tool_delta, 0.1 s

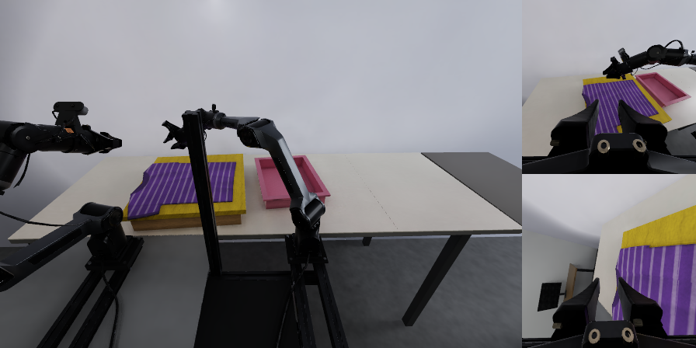R -375 382 881, -81 51 30, 57 80 19, 31. L -431 264 616, 20 42 89, 98 -1 -21, 32. Camera 622, 0 52 86, 100 0 0

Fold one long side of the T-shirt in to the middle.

R488523428484497484501 L494499556506472471499
